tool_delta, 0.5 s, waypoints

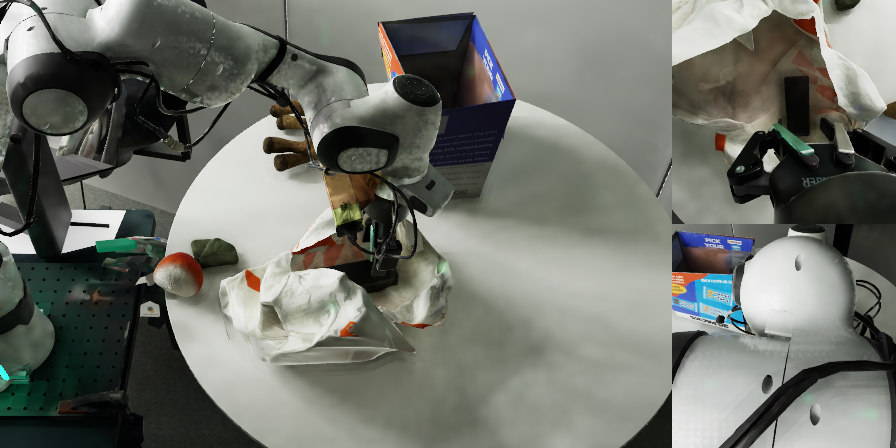R 68 1103 886, -12 99 -3, -19 0 98, 68. Camera 1179, 0 76 65, 100 -1 0

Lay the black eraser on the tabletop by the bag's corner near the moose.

R500500555500500496499
